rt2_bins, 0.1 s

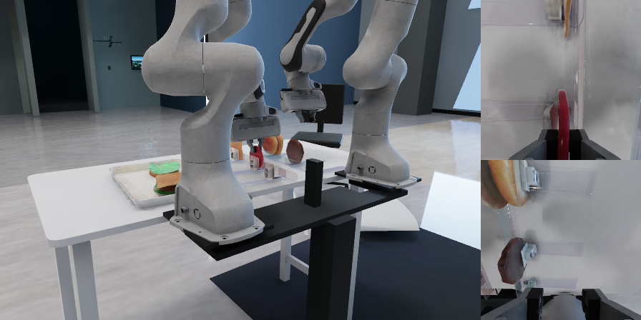R 275 -300 159, -42 4 -91, -7 -100 -1, 34. L 271 -51 77, -15 -1 -99, -7 -100 3, 9. Camera -683 689 349, 79 -56 -25, -58 -82 0

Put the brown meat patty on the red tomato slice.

0 128 128 128 128 128 128 143 128 128 135 128 128 128 235
